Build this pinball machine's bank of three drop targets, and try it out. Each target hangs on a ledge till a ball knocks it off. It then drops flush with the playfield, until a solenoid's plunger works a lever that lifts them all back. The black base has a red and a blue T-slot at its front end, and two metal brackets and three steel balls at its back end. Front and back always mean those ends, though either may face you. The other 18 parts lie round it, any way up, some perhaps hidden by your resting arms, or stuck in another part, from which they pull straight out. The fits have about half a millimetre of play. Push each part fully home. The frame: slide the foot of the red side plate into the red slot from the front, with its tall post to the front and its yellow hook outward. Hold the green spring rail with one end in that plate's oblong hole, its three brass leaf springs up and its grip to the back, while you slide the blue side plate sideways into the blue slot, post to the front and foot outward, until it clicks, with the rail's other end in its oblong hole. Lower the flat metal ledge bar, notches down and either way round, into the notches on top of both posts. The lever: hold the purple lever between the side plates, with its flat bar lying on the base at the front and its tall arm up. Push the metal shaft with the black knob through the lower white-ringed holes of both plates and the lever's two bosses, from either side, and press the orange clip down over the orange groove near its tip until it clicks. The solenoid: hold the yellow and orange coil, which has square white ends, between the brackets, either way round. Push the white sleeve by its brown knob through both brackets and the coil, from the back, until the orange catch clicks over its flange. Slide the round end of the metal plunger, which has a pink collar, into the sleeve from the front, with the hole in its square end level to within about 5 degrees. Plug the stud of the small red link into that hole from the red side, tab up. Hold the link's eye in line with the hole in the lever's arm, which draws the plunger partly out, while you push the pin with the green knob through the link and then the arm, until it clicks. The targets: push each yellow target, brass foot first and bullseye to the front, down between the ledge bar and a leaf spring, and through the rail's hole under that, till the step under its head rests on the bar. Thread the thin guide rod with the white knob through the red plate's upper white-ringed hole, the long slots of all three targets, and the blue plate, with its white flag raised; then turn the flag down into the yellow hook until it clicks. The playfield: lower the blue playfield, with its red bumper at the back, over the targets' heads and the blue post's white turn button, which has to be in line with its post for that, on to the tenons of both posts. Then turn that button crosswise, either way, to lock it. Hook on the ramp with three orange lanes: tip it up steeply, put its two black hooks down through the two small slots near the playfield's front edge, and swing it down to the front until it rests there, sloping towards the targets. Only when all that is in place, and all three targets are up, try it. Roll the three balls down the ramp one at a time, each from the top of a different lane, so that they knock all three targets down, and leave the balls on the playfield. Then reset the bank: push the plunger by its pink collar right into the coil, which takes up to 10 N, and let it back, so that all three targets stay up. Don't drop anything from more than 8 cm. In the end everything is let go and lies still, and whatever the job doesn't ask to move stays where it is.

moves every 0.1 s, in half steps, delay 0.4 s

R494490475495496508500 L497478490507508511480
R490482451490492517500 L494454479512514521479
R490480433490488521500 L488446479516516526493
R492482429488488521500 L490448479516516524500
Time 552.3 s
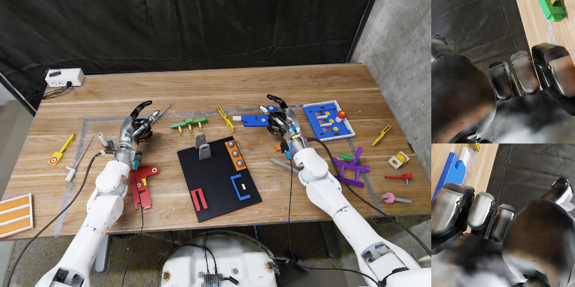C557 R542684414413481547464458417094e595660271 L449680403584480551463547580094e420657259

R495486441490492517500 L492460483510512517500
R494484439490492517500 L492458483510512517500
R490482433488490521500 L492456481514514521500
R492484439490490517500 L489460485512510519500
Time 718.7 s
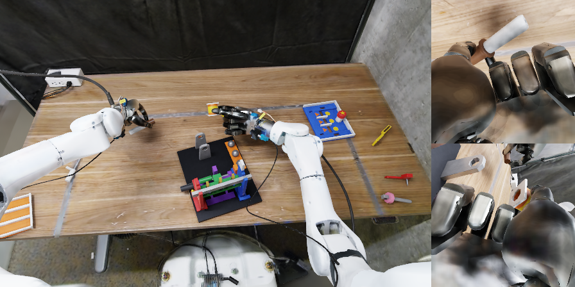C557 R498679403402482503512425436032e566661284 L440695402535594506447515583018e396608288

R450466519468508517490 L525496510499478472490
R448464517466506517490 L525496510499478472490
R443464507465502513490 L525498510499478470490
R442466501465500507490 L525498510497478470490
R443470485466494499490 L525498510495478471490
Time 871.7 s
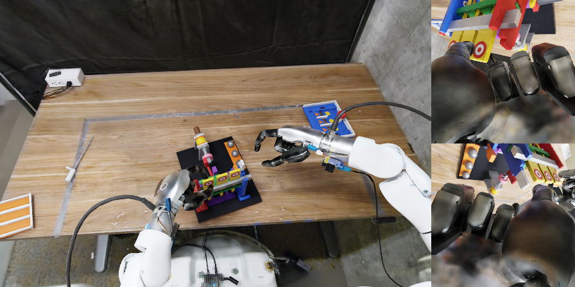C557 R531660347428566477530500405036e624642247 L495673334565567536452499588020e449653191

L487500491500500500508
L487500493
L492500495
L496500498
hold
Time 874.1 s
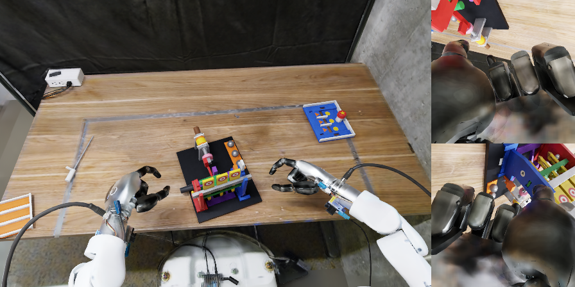C557 R545688339410543497496485401036e612648220 L458673333554572544436502577035e445649186

L453516510496490502500
L453514510498490502500
L443520511496486502500
L426524513494484503500
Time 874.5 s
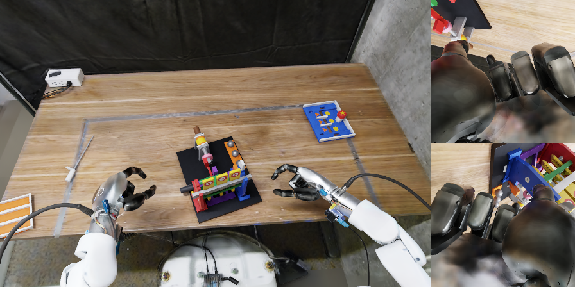C557 R545689339409542498495484401036e611648218 L449677335549574545430503572035e445651188

L455514510498490504500
L453514510498490504500
L443522511496488502500
L428524513494484503500
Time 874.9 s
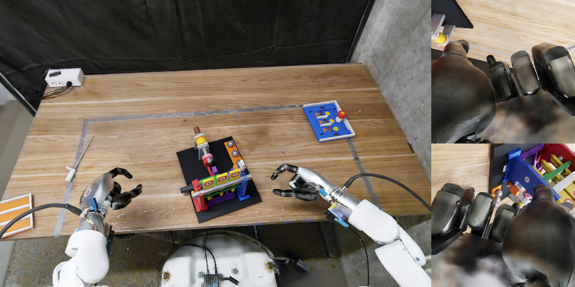C557 R545689339409542498495484401036e611648218 L438680337544577547425504566035e445653191

L455514510496490502500
L457512510498490502500
L441520511496488502500
L429526511494484503500
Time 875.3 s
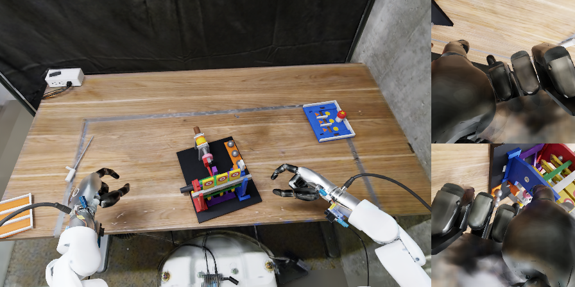C557 R545689339409542498495484401036e611648218 L426684339538579548419503559035e444656195

L453514510498490502500
L457514510498492502500e484508519
L441520511496488504500e480510526
L428522513493484505500
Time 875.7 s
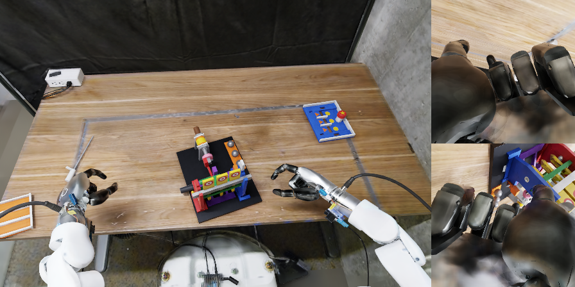C557 R545689339409542498495484401036e611648218 L416687341533581549415503552035e442657199

L455512510498490504500
L457514512498490502500
L443522511496488502500
L428522513494486503500
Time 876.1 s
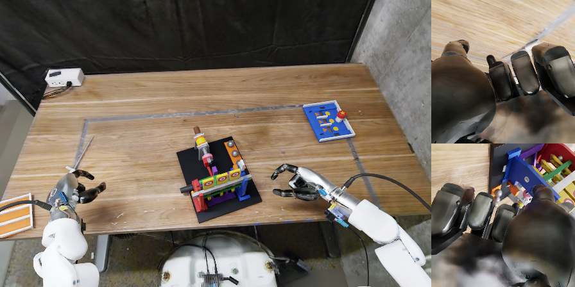C557 R545689339409542498495484401036e611648218 L405691343527583549411502545035e440660204

L455512510496490502500
L455512510498490502500
L443520511496488504500
L427524511494484503500
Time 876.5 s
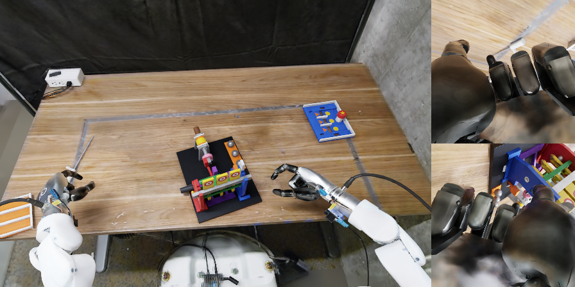C557 R545689339409542498495484401036e611648218 L395695344522585548408502538035e438661209

L455512512498490502500
L459512510498492502500
L451518510496490504500
L445516511496488504500
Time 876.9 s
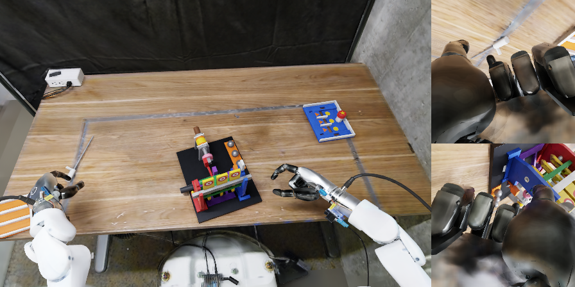C557 R545689339409542498495484401036e611648218 L384698346517586548405502530035e436663215

L457512510498490502500
L473506508500494502500
L483512506
L489518509498498500500
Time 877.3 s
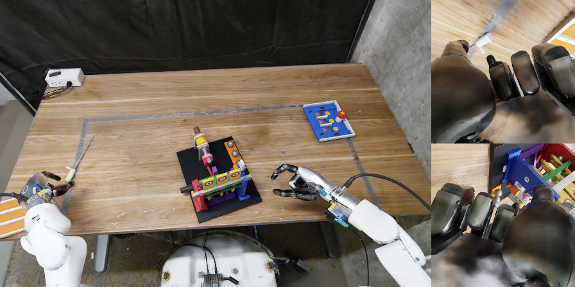C557 R545689339409542498495484401036e611648218 L375701348512588546403500523035e434664221

L491520509
L495514510500498500500
L497514510
L499516508498498500500
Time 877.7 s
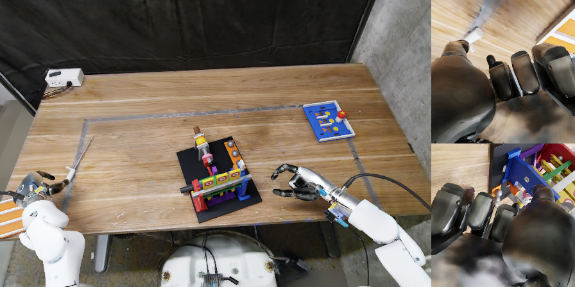C557 R545689339409542498495484401036e611648218 L371704349510588546402500521035e433664224

L499516508
L499514508
L499508506
L502504502
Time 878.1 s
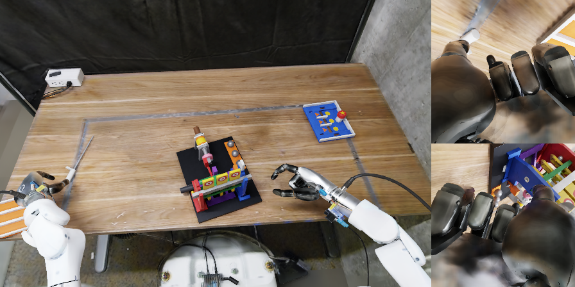C557 R545689339409542498495484401036e611648218 L370706351509588546402500520035e433665226

hold
L504502502
L504502502
hold
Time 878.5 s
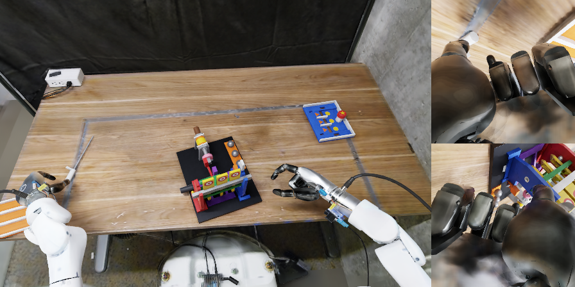C557 R545689339409542498495484401036e611648218 L369708352509589546402500519035e433665227

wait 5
L505516507
L509530511500498500500
L511526511
L507520513
L503516512
L503516510
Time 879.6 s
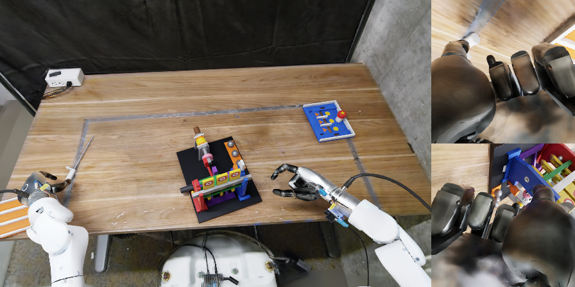C557 R545689339409542498495484401036e611648218 L370711353508589546402500519035e434665228

L503514508
L503512508
L503512506
L503508508500500500488
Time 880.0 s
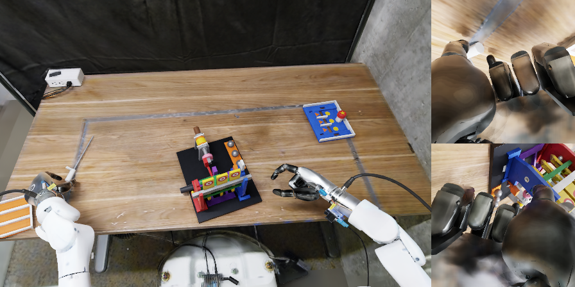C557 R545689339409542498495484401036e611648218 L371714355508589546402500519035e435666231

L501504510500500500488
L499500510502500500485
L497500506500500500491
L500502502500500500484
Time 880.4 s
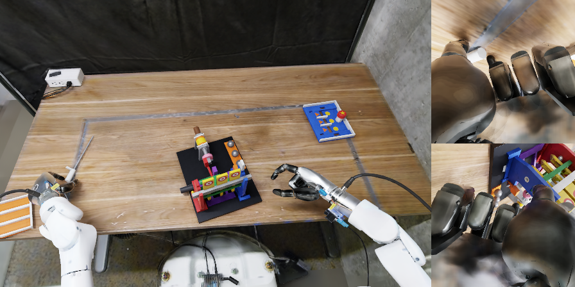C557 R545689339409542498495484401036e611648218 L372717356508589546402500519028e435666232

L500500502500500500486
L500500500500500500488
L500500500500500500488
L500500500500500500488
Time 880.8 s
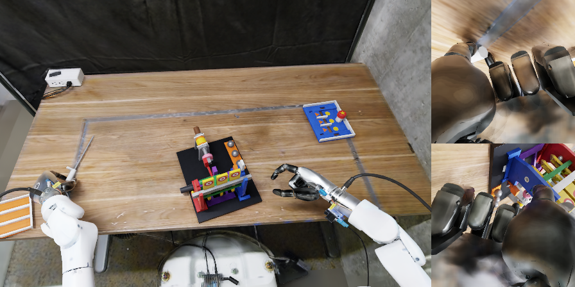C557 R545689339409542498495484401036e611648218 L372717357508588546402500519015e435666233

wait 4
L502474498
L506450497
L524442484504512502490
L543454470504522504490
L540470459502522504490
L542474460504522504490
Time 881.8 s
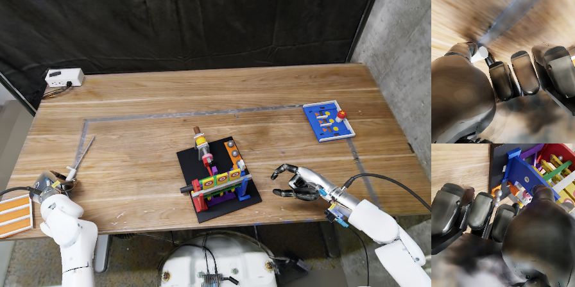C557 R545689339409542498495484401036e611648218 L372713357509589545402500518015e435666231

L546474456504524504490
L546476454502524504490
L544476454501524506490
L548478454503526506490
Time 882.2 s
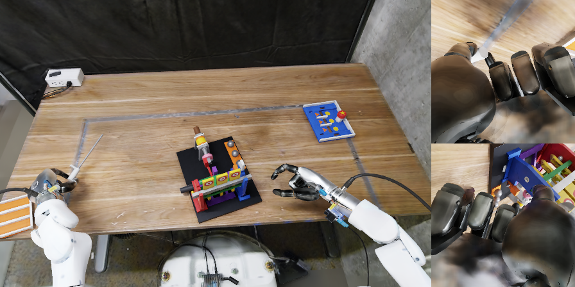C557 R545689339409542498495484401036e611648218 L382705352515587546406498534015e434663219

L546482456504524504490
L544486454504524504490
L549484452503524506490
L544488456501522506490
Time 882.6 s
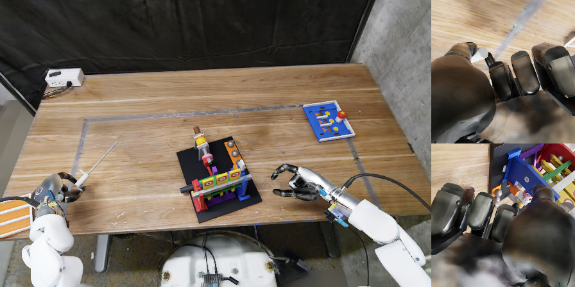C557 R545689339409542498495484401036e611648218 L393700344521587545414494550015e433658206

L548492456502524504490e481458450
L550492454504526504490e479454450
L546496456501524506490
L546500456502524504490
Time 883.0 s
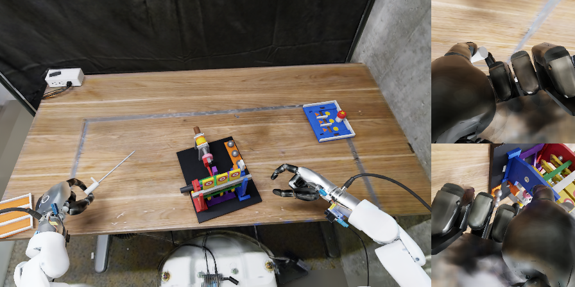C557 R545689339409542498495484401036e611648218 L404697335526586544424491564015e431651194

L552498457504526504490
L546504458502524504490
L546506458502524504490
L550506456504526504490
